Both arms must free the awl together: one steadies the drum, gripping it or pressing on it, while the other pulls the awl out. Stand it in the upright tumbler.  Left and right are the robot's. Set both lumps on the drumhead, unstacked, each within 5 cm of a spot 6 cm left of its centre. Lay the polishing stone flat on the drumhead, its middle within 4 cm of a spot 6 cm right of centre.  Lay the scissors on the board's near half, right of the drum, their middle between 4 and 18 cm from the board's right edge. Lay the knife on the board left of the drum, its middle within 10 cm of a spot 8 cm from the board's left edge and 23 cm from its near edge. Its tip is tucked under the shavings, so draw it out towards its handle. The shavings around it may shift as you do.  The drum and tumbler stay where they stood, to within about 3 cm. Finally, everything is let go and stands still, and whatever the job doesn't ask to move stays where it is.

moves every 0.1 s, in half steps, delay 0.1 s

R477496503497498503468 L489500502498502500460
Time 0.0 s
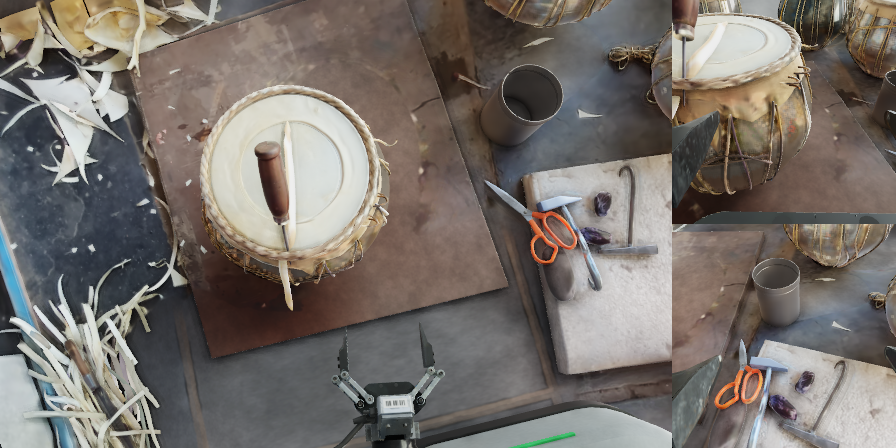C581 R647677273462558572588499547101e686620130 L518675241495524597600497506102e530620084

R454492506497494505468 L479498504496502501460
R416480510495488511477 L465494509495504503460e436496502
R393478512491486514494e555514567 L459492511496506501460e425496504
R371472517490484516500e566520592 L445494510491506502460
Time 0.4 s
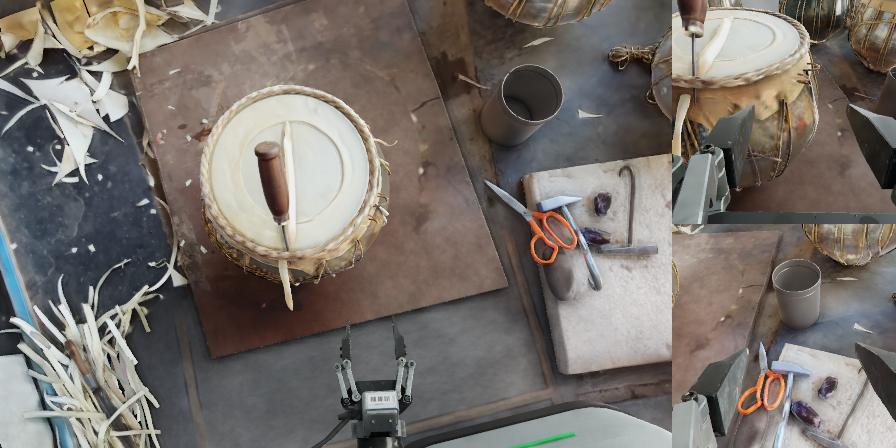C581 R636675274455559568586507551071e690624136 L513675241497527596600497505054e524620085

R364474513490480516500 L436494513489506504460
R362470515490480516500 L427490517491508504468
R363470517490482516500e554526645 L421490516489508504483
R362472515490480516500 L415494514487508505500
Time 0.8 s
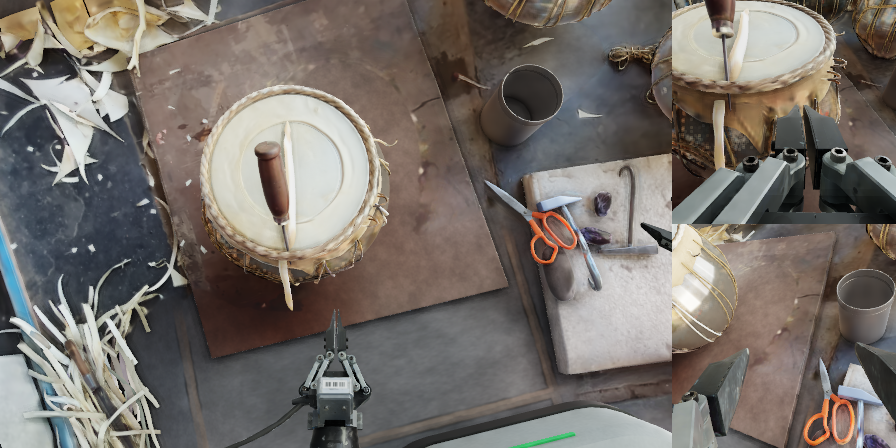C581 R609670278441557557578522559070e700631158 L500674244501535594600497500002e511620087

R366478512490480516500 L416492519489508506500
R369478517490482516500e502528658 L417494525489508506500
R369478517488482516500e486528659 L420498530489508504500
R371478519489482514500 L424498539489508504500
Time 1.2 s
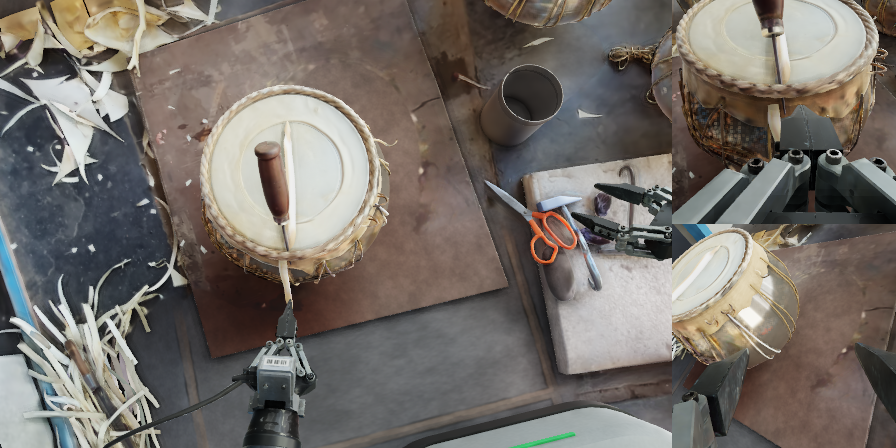C581 R581665280427553543566536566070e703637189 L484674248506543590600499493000e496621093

R369478519490482516500 L427502545487506503500
R367476518490482516500e432534624 L438502558487506503500
R369478519488484516500e425526619 L447504564487508503500
R369480521488484516500 L460508569487508501500
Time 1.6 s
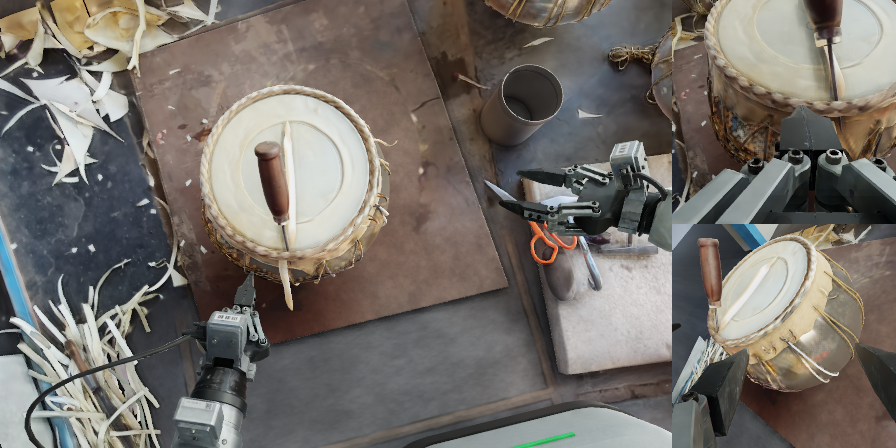C581 R553660283416546529551549570070e691645215 L471674258510552585599500488000e478622106

R367486518488484516500 L468512573487506501500
R367490518488484516500e404516584 L477514569489506502500e413452588
R368496516488484516500e405506582 L484514564489506502500e418436587
R369504517492490508500 L488524546491506504500
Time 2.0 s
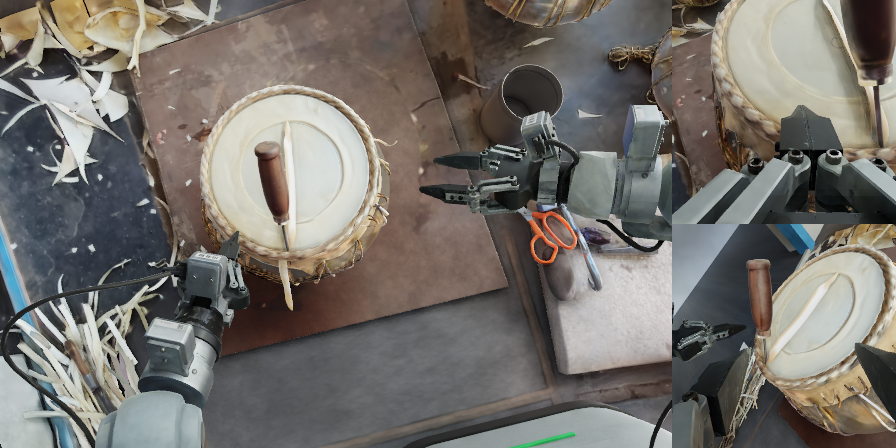C581 R525655286408536515535561571070e671651233 L466676272515559580599499483000e461617123

R369510517 L490526537493504503500
R379510511 L492532527
R392514507e416484547 L491530525e482486535
R423518506e449474546 L495528513e489490524
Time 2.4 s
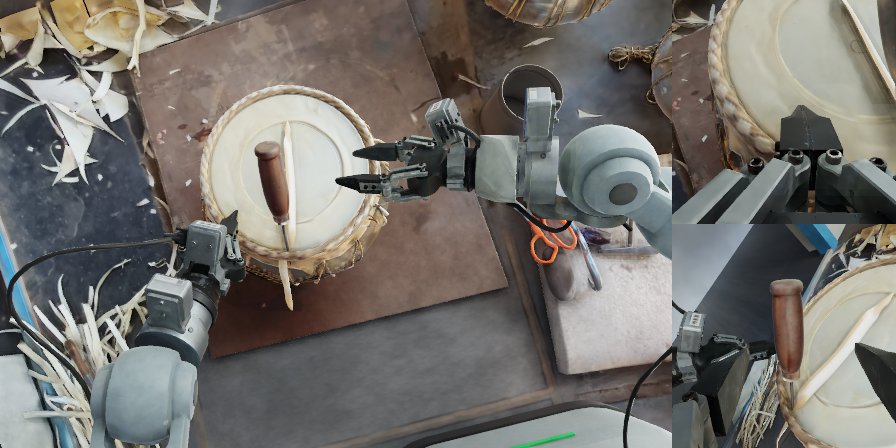C581 R499656288407534511532563571070e650653243 L465681279516562577598499481000e454611134

R446516505 L494524509
R472512504 L497512505
R491506502e496492509 L500504502
R501504504e505492507
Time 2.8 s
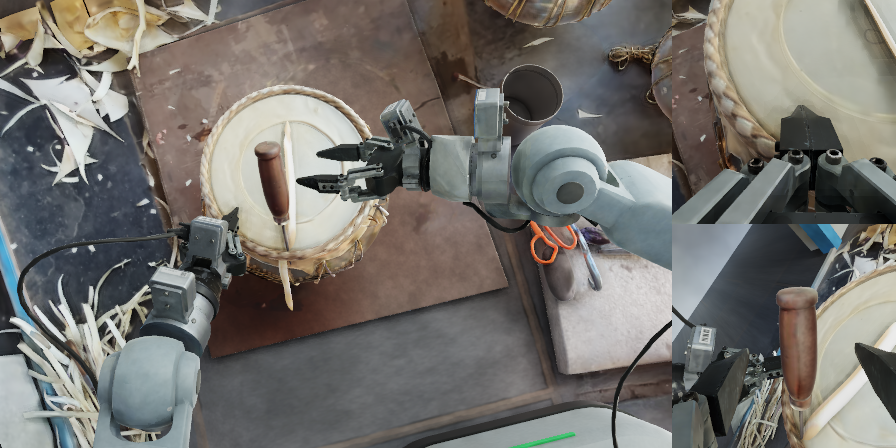C581 R489658288407535511532563570070e643650249 L464685281516562577598499481000e453611137

hold
hold
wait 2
L500504500
hold
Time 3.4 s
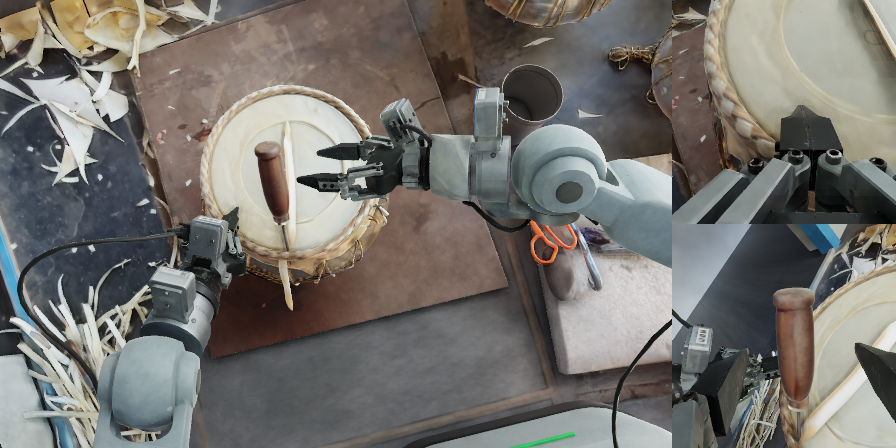C581 R490658289407535511532563571070e643649249 L464685281516562577598499481000e453611137

hold
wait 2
L500502500
L500506500
L500508500
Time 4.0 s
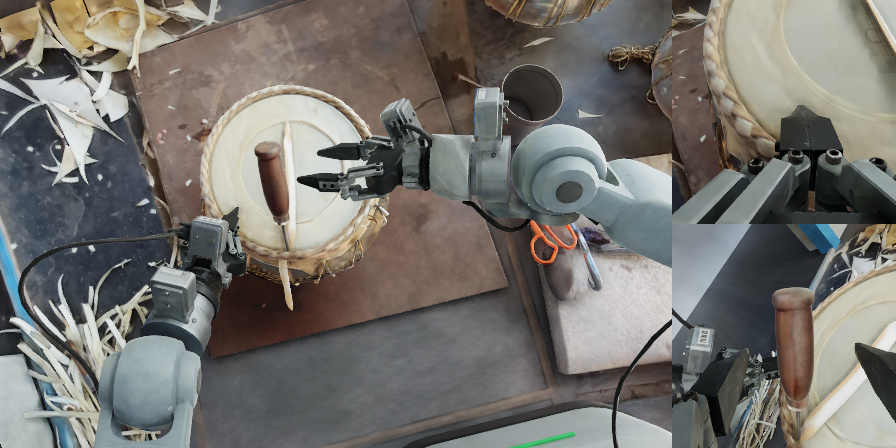C581 R490659289407535511532563571070e643649249 L464686281516562577598499481000e453611137

L500510500
L498514498
L499516496e498492498
L499518494e498490498
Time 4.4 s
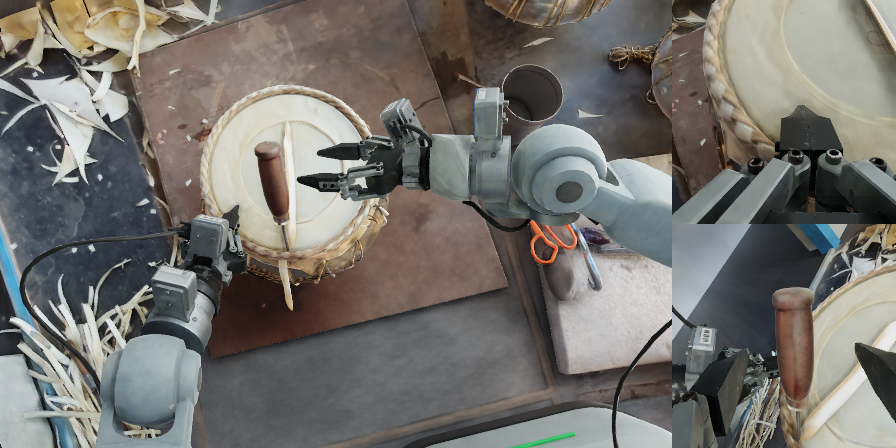C581 R490659289407535511532563571070e643649249 L464686282516561578598500480000e453612137

L498520489
L498520489
L498522489
L499522487
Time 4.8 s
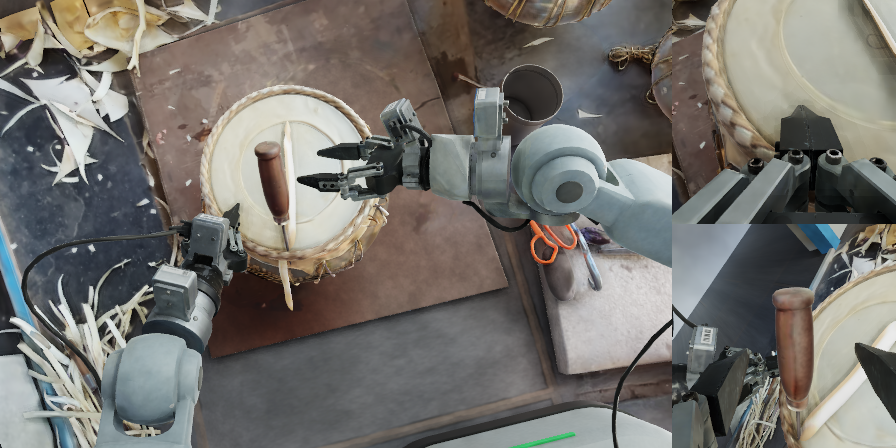C581 R490659289407535511532563571070e643649249 L464686283516560578598500480000e452612138

L499524487e502496492
L499526487
L497524485
R479506502500500500485 L497526485
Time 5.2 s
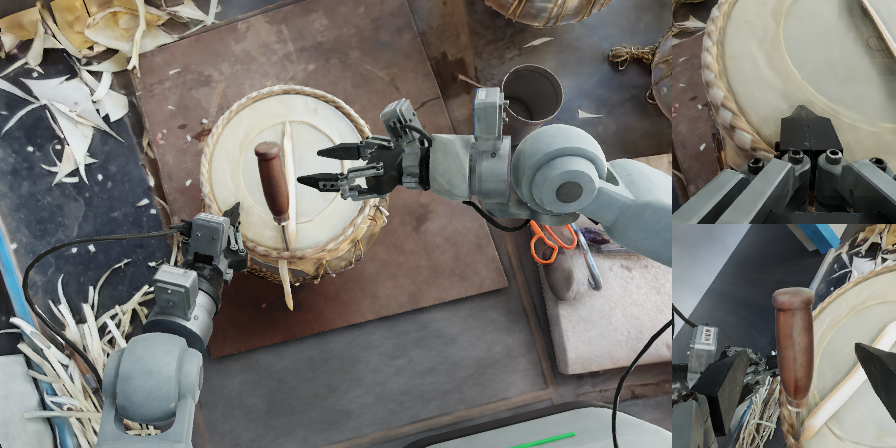C581 R490659289407535511532563571070e643648250 L465686283516560579598500480000e452612138

R460510504500500500485 L497526485494498501500
R445514500502500500490e462478524 L497526485494498501500
R444518504e463470531 L497526485494498501500
R452520504 L497528485494500501500
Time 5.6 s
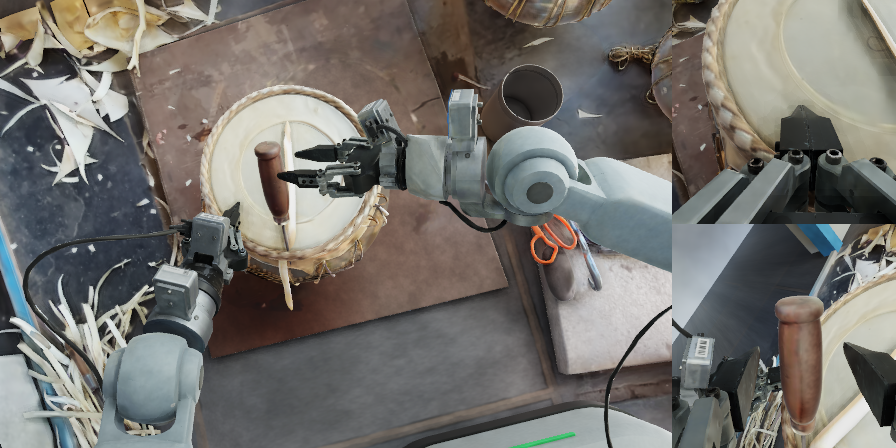C581 R482660290407534512532563571057e637647252 L465686283516560579598500480000e452612138

R458518503 L497528485494500501500
R477510503500500500460e485476521 L498526483494498499500
R494504501500500500460e503472525 L498526483494498499500
R502502502502500498460 L498528483494498501500
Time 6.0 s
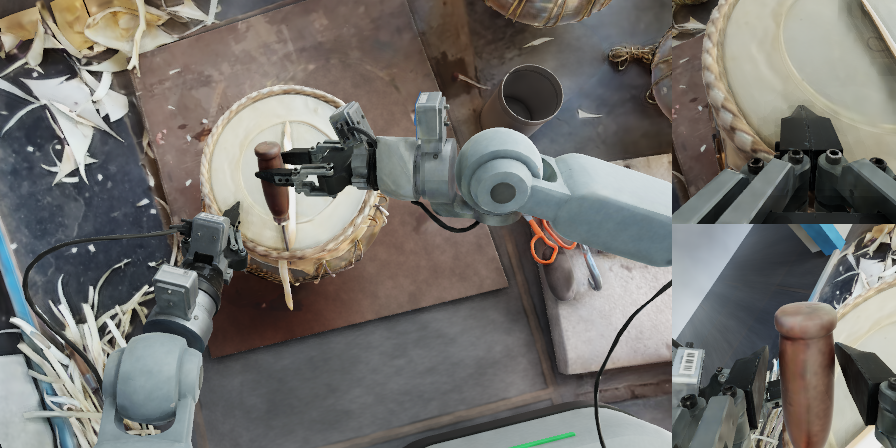C581 R475663290407534512532564570040e632643256 L465686283516559579598500480000e452612138

R500502502502500498465 L498528483492498500500
R502504502500500498465 L498528483492498500500
R502504502500502498465e504478517 L498530483494498501500
R499490514e503468525 L498530483494498499500
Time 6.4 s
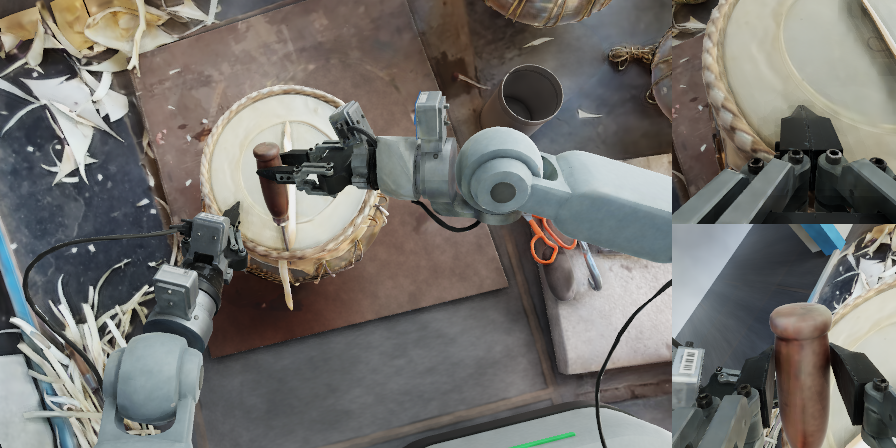C581 R475663290407534512532563570035e632641258 L465686283516560579598500480000e452612138

R498476526 L498530483492498498500
R498464538 L498528483492498500500
R494452548 L498528481492498500500
R491436559501504504490e491452531 L496530481492498500500
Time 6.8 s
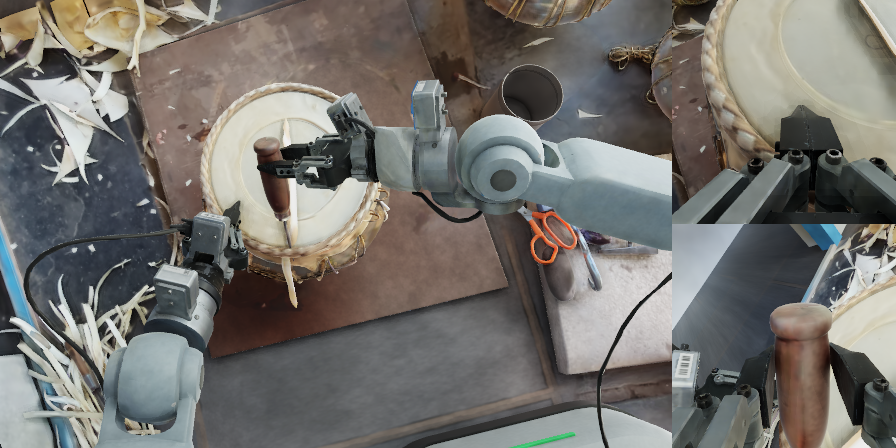C581 R475661293408537511533562571035e632635261 L465686284516559579598500480000e452612138

R489438551e488444534 L496530481494500501500
R491452541 L496532481494500501500
R490458535 L496532481492498500500
R492472517 L496532481492498500500
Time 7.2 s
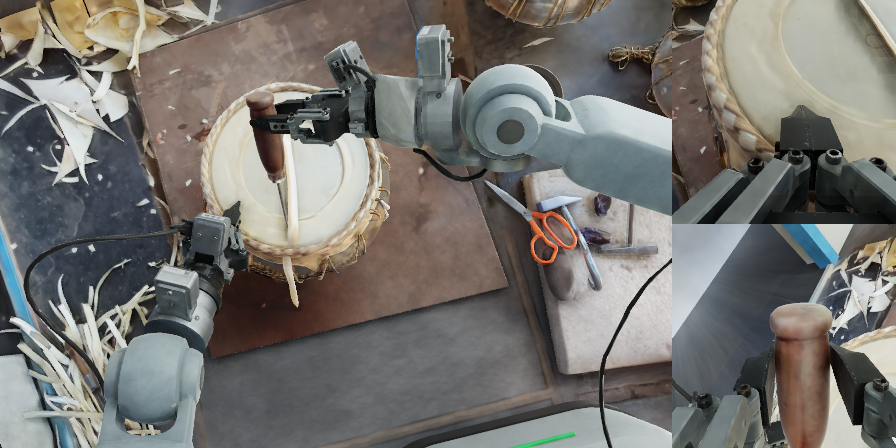C581 R474651304408536512534562571035e630628266 L465686284516559579598500480000e452612138

R495484505e500482510 L496532481492498500500
R495494495e503486507 L496532481492498500500
R498496500 L496532481492498500500
R498494500 L496534481492498500500
